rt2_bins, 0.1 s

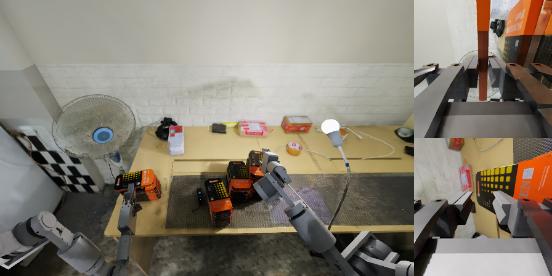R 716 -278 258, 78 -12 -62, -60 12 -79, 33. L 601 361 168, 98 19 1, 2 -4 -100, 15. Base. Camera 103 0 920, 76 0 -65, 0 -100 0

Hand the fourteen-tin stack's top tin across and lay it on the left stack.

0 128 128 126 128 128 127 138 128 128 126 128 128 128 255 128 128 128
